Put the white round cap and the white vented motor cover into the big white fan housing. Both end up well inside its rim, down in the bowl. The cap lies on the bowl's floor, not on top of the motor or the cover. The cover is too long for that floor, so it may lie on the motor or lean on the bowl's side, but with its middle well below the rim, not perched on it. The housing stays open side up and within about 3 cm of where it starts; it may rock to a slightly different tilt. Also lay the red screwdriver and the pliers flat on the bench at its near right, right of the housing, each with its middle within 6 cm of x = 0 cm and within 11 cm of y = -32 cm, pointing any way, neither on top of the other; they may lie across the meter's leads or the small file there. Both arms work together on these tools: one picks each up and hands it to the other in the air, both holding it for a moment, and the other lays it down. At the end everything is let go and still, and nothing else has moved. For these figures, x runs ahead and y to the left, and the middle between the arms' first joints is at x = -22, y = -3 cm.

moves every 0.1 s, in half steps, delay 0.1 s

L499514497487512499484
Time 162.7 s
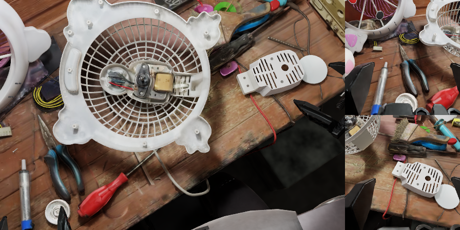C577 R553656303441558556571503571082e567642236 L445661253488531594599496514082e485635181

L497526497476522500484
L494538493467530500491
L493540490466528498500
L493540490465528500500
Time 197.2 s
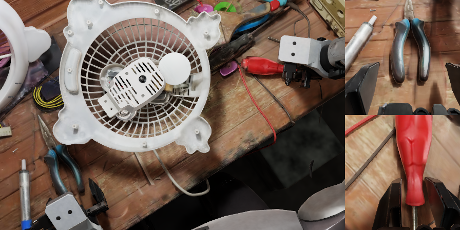C577 R552693321458590512515494599024e569628275 L452688263464558573590501544071e487644191

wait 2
R501500498500500500514
R501500498500500500513
R500500500500500500510
hold
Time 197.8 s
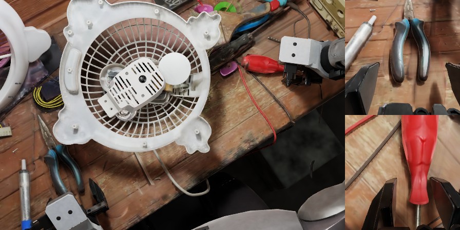C577 R552693321458590512515494599035e569628275 L452688263464558573590501544071e487644191

hold
hold
R499484502 L493510510503500499500
R499470502 L488516521
R496472500 L490516517
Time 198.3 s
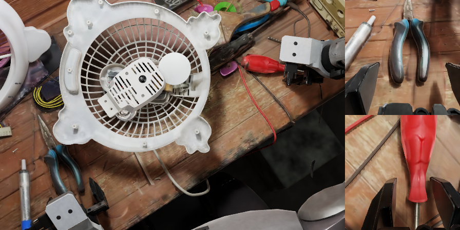C577 R553692321459590512515494599036e570627275 L452688264464557574590500544071e486644192

R493474501 L490516513
R495476502 L492516514
R499474502 L491514516
R497480501 L492512512
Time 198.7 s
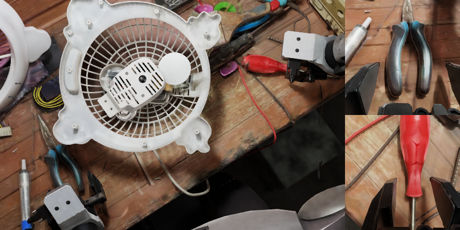C577 R553688321459590512514494599036e573625274 L451691267464557574590500544071e485647195

R497482501 L491510509
R497484501 L491510509
R499484502 L493510510
R499484502 L493508510
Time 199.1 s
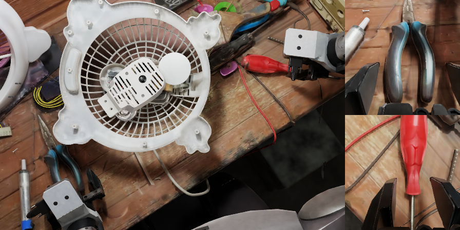C577 R553685321459590512514494599036e574623273 L450692269464557574590500544071e484648197

R499486502 L494506508
R499490502 L496504505
R499494502 L497502503
R501494503 L497500503
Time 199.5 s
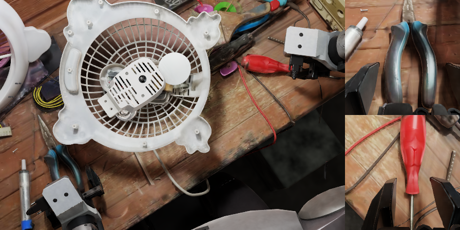C577 R552684321459590512514494599036e575622273 L449693270464558573590500544071e483648198

R501494503 L497500503
R501496503 L497500503
hold
hold
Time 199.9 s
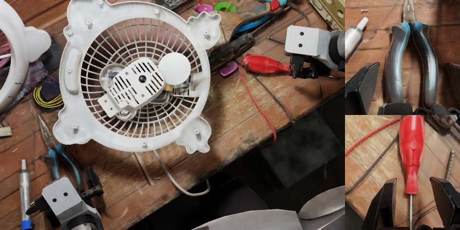C577 R552683321458590512515494599036e575622273 L449694270464557574590500544071e483649198

hold
hold
R500500500499502502533 L500500500501500498467
R500500500499502502533 L500500500501500498467
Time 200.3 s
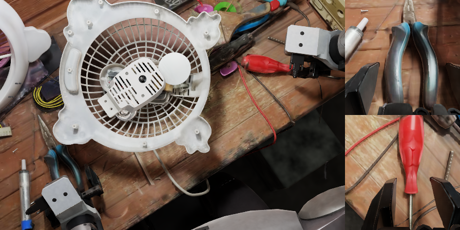C577 R553683321458590512515494599042e575622273 L449694270464557574590500544066e483649199

R500500500500500500520 L500500500500500500478
L502500501500500500484
L500500500500500500484
L500500500500500500484
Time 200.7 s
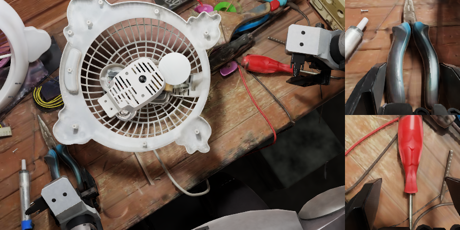C577 R553683321458590512516494599068e575622273 L449694270464557574590499544055e483648198

hold
R490494493498496499500 L498482499
R481486489497492501500 L497464497502502501490
R474480484497488501500 L489440486505514502490
R472476483497488503500 L479426478509524504490
R475478487498490504500 L478432477509522504490
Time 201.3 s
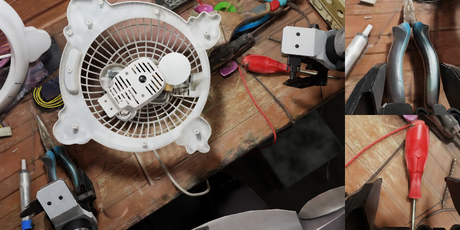C577 R550681319457590509510495599068e576620273 L448688268468557576592499539055e482647195

R468472483498488504500 L481428478512526503490
R461466480496486505500 L482424477513532501490
R467472485497490503500 L483440484510526502490
R466470483497488503500 L495442496510526502490
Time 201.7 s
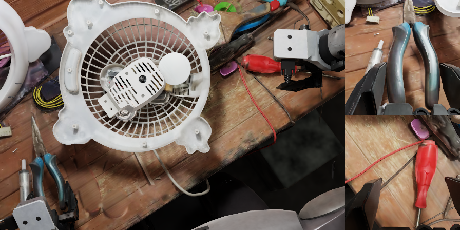C577 R544677316456590504502497600068e577618272 L445678263481554582597499523055e475642187

R461464480498486504500 L505444498508532501490
R452456476498482504500 L516444503504540502490
R446456474498482505500 L526450510502542501490
R448456470498484504500 L536458516500542500490
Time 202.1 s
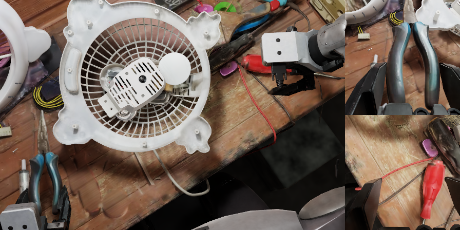C577 R538671312455589498493499600068e578615273 L447670263499552586600498502055e469638184

R450456469497484503500 L539464520500542500490
R450456469497484501500 L543470522500542500490
R450458469499486502500 L546474521499542502490
R453462463497486501500 L553478519497542501490
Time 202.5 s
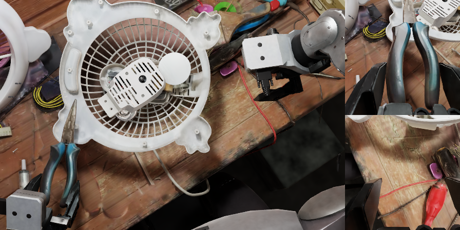C577 R529664307454588492483500598068e577612274 L455665266521552583597498476055e461637187

R454462462497486501500 L556480521497542501490
R453462463499486502500 L558484522496542500490
R456466461497486501500e486508516 L559488520496542500490
R457468459497488501500e482510520 L559490515496542500490
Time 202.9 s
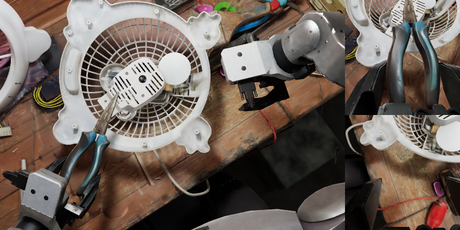C577 R521657300454588487474501596068e576611277 L465661271541554574588498452055e452637193

R454468462498488499500 L558492513496544500490
R455468464501488498500 L556492512497544503490
R456474456496486498500 L552494510497542503490
R475486467496492498500 L533498504497526501490
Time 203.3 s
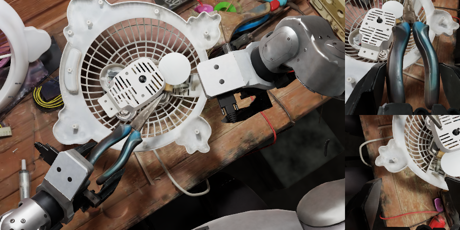C577 R512651294455588484465500594068e572612281 L476659274559554559571499430055e446637202

R476490471496494498500 L525500503497522501490
R474490475498494499500 L524498506498520504490
R470488473497492501500 L524494511500524504490
R482496481 L515498507498516504490
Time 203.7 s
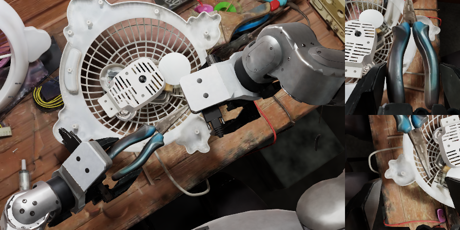C577 R508648289457588480460501592068e567613285 L483659274569555548558497419055e443638209

R484502486498496499500 L508498506499512502490
R483504488 L508496506501510503490
R483504490 L508494510503510503490
R484504491500498500500 L507494510504508502490
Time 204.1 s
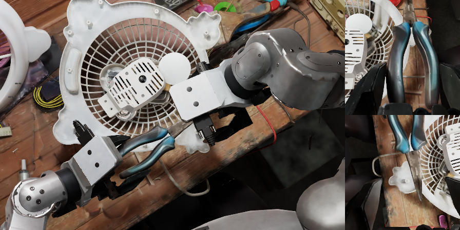C577 R505649286457588478458502591068e564614287 L486659274573556540550496414055e442638213

R486504492 L505494509502508501490
R488502492 L503494508502506501490
R488502492500498500500 L504492511504506502490
R487502494 L504494511504506502490
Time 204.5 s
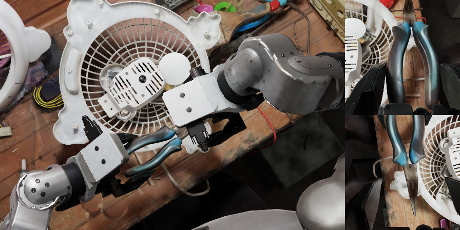C577 R503649285458588478458503591068e562615288 L488659274575556535545496411055e442638216

R489502495 L500494511504504502490
R493500497 L496494509
R496500498e501492503 L493492510
R496498500e501490503 L493490510
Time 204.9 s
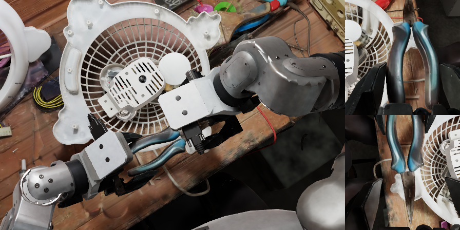C577 R502650284458588478457503590068e561615289 L489659274576556533542495410055e442638217

L491490509
R494498499 L491492509
L491492509
L495496506
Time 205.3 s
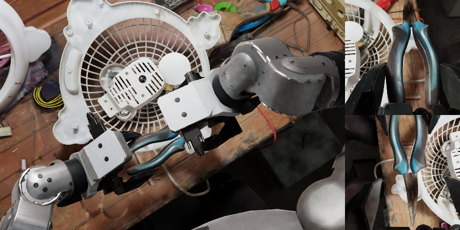C577 R502650283458588477456503590068e561614289 L489658275576556533543496410055e442638217

L497498503
hold
hold
hold
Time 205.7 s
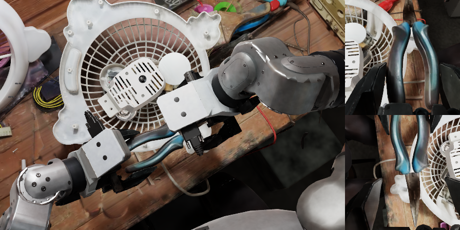C577 R502649284458588477457502590068e560614289 L489658276576556534543497410055e442638218

hold
R493514497500496500500
R485526495501494498500
R485524495
R487524499
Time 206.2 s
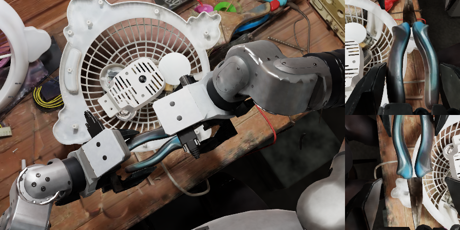C577 R500652282459588476454504589068e559616289 L488658276575556534543498410055e442638218

R490522498
R490522498
R492520499
R496518500
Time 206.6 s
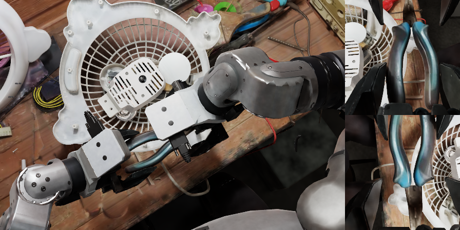C577 R498655282459588476454503589068e557618290 L488658276575556534543497410055e442638218

R496514500
R496512498502498501500
R495512498
R495514498
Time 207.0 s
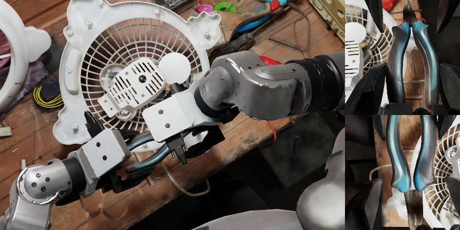C577 R497658282460588476454503589068e556619290 L488658276575556534543497410055e442638218

R496510498
R498506499e499494502
Re500492504
R502502496
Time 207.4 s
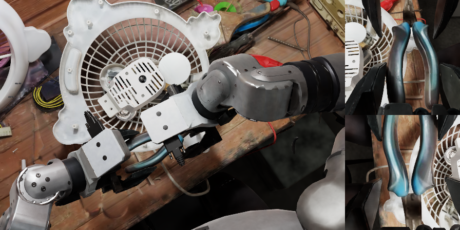C577 R496659282459588477454502589068e556620289 L488658276575556534543497410055e442638218

hold
hold
R502500501500500500464
R500500500500500500464
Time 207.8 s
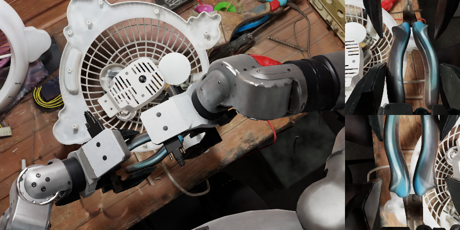C577 R496659282459588477454502589062e556619290 L488658276575556534543497410055e442638218

R501500498498500499477
R500500500500500500484
R500500500500500500484
R500500500500500500484
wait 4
L500500500500500500518
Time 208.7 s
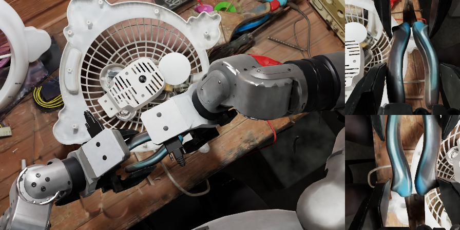C577 R496659281459588476454502589049e556619290 L488658276575556535543498410055e442638218

L500500500500500500518
L499500502500500500514
hold
hold
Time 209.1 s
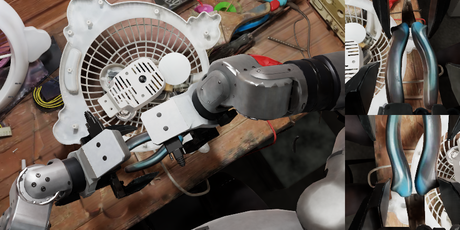C577 R496659281460588476454502589049e557618289 L488658276576556534543498410071e442638218

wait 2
R525498513 L496494498
R549498527 L493490497
R569502531499504502490 L489486495
R565500527499504506490 L492486494
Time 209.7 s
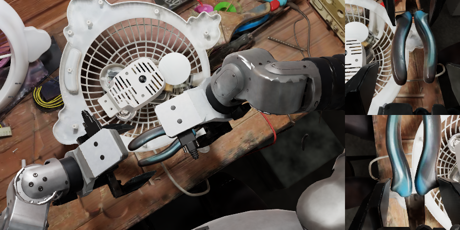C577 R503660284461589477456504590049e563616287 L487657276575556535543499410072e441637217

R567500526499506506490 L492488494
R544496520501502507490 L496492494
R544500520501504507490 L494490493
R552504521501506507490 L493488492
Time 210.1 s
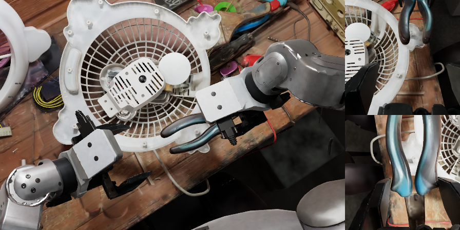C577 R515661288458588477460505591049e574610279 L486655275575556535543499410072e440636217

R573510528500512504490 L491486491
R547502523501506507490 L494490493
R544508524501508507490 L493488492
R550516525501510507490 L491486491
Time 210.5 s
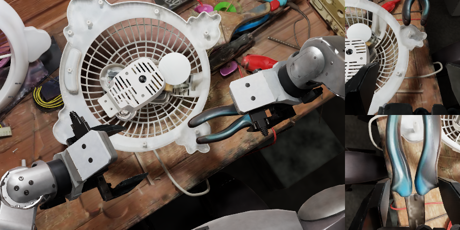C577 R526664292456587479465505593049e579605273 L484653275575556535543499410072e440635216

R568526529500514504490e516500474 L486484492
R546516525503510503490e511506481 L492488494
R540524529505510502490 L490488493
R543536532506512501490 L491486491
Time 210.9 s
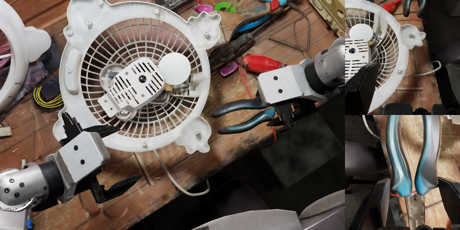C577 R535668295453586482472505596049e581605270 L483651274575556535543499410072e439634215

R555554534503516499490 L487482490
R545542522501512498490 L491486491
R537548519501512498490 L490486493
R533554524502514496490 L490486493
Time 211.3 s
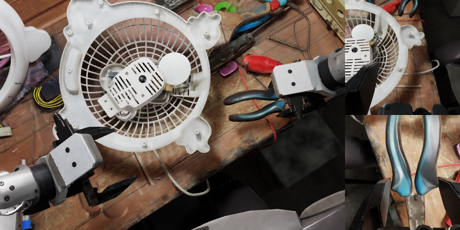C577 R542675301451586488480502598049e581612269 L481649273575556535543499410072e438632215

R534562526502516496490 L488486492
R536554523501512494490 L490488493
R529546513501508494490 L490488493
R520540505500504496490 L492488494
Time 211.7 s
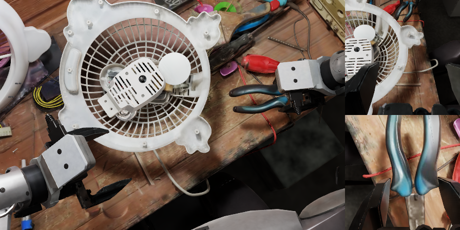C577 R546684305451587493487501599049e578619270 L479646272575556535543499410072e437631214

R513536499 L492490494
R510530498 L494492495
R510524498 L495494496
R510518498 L495496496
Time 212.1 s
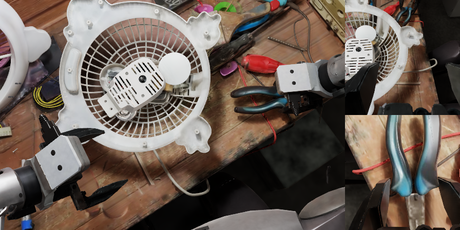C577 R547690306452587494489501599049e576623271 L478645272575556535543499410072e437630213

R508516497 L495496496
R506516496499502497490 L495496496
R506516496 L495496496
R505514498 L495498496
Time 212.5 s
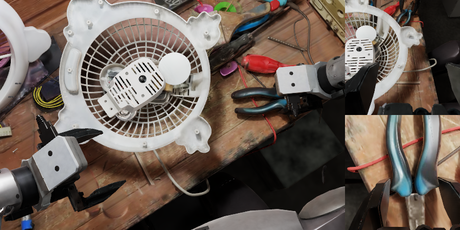C577 R548693306452588494489501599049e574625271 L477644271575556535543499410072e437630213

R505512498 L497498497
R504506495
R505506494
R505506494
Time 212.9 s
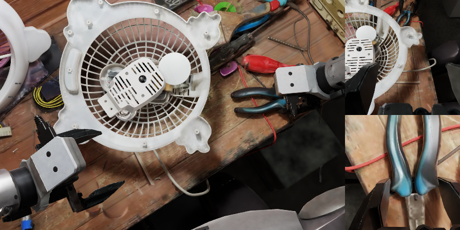C577 R548694307452588494489500599049e573626271 L477644271575556535543499410072e437630213

R505506494
R505506494
R505504494
R504504495
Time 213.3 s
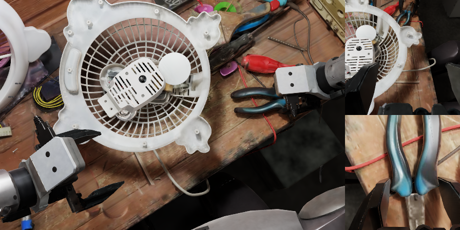C577 R548694307452587495489500599049e573626271 L477644271575556535543498410072e436629213

R504504495
R505504494498502499514
R505504494498502499511
R505504494496502498508
R506506492
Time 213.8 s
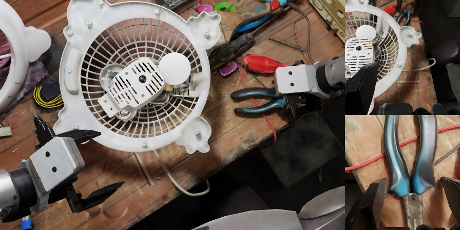C577 R548694307452587496489499599059e573626271 L477644271575556535543498410072e436629213

R506506492
R503504493
R513484495
R524464495
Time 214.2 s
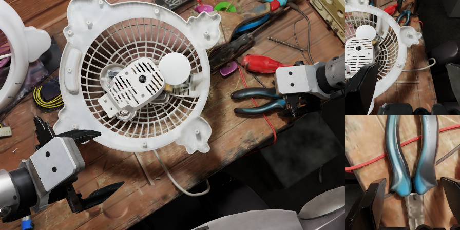C577 R548694307452588495490500599059e574625271 L477644271575556535543498410072e436629213

R536432503
R535408516505500504500
R519432515504500506500
R499462513506500507500
